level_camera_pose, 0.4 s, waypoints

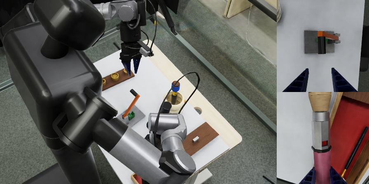R 69 1275 536, -9 100 3, 83 9 -56, 21. L -25 1126 872, 8 85 -52, -71 -32 -63, 36. Camera 1369, 0 83 56, 100 0 0
R517819384491600503583509444021 L494781468508585448429468437036

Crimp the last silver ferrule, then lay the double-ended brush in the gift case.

R520820375486599498560507420000 L493782468507585448429468437037
